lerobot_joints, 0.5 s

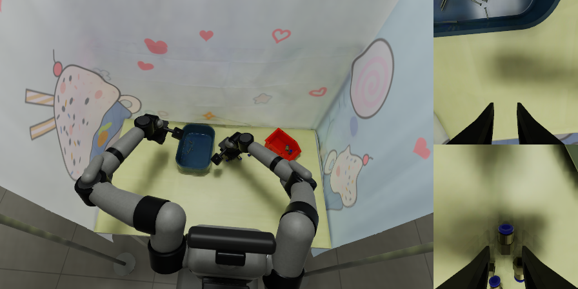R joints -47 14 -61 -71 -40 -2 -75, 491 -3 32, 0 -1 -100, 66 75 -1, 31. L joints -53 61 -53 -95 -13 13 -75, 478 309 153, 1 0 -100, -99 13 -1, 22. Camera -100 34 1182, 49 2 -87, 8 -100 2
{"right_j1.pos": -46.8, "right_j2.pos": 14.2, "right_j3.pos": -61.3, "right_j4.pos": -71.3, "right_j5.pos": -39.8, "right_j6.pos": -2.4, "right_j7.pos": -75.0, "right_grip.pos": 35, "left_j1.pos": -52.5, "left_j2.pos": 60.7, "left_j3.pos": -53.1, "left_j4.pos": -94.6, "left_j5.pos": -13.0, "left_j6.pos": 13.3, "left_j7.pos": -75.1, "left_grip.pos": 24}

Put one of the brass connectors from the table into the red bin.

{"right_j1.pos": -45.2, "right_j2.pos": 12.8, "right_j3.pos": -60.8, "right_j4.pos": -68.3, "right_j5.pos": -41.3, "right_j6.pos": -2.2, "right_j7.pos": -73.4, "right_grip.pos": 35, "left_j1.pos": -52.6, "left_j2.pos": 60.6, "left_j3.pos": -53.1, "left_j4.pos": -94.2, "left_j5.pos": -13.2, "left_j6.pos": 13.1, "left_j7.pos": -75.6, "left_grip.pos": 24}
